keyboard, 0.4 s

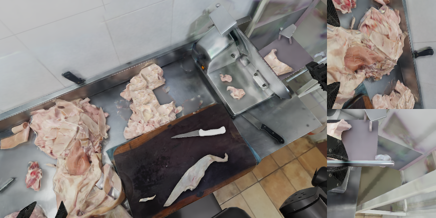R 630 697 470, 21 71 67, 61 44 -66, 11. L -417 786 -36, -1 57 82, 100 -2 2, 95. Camera 964, 0 93 38, 100 0 0

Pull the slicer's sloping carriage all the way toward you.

R> a2 r2 q1 z40
